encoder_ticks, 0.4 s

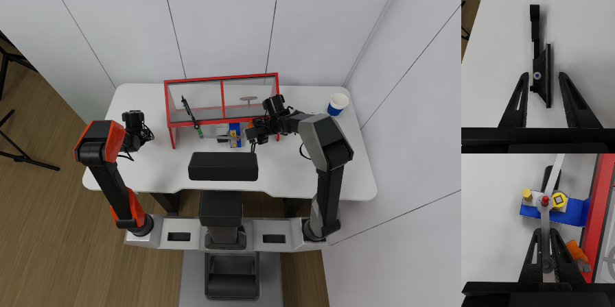R joints 25 115 -68 11 32 -84, 339 -76 87, 19 67 -72, 81 31 50, 11. L joints 2 110 -35 -30 21 2, 374 405 29, 66 41 -63, 29 -91 -29, 37. Camera -194 -37 892, 48 3 -87, 4 -100 -2
2334,3361,1275,2172,2409,1093,11,2069,3297,1655,1708,2293,2068,37

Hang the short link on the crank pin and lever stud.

2334,3368,1278,2161,2412,1092,23,2071,3312,1645,1697,2296,2077,37
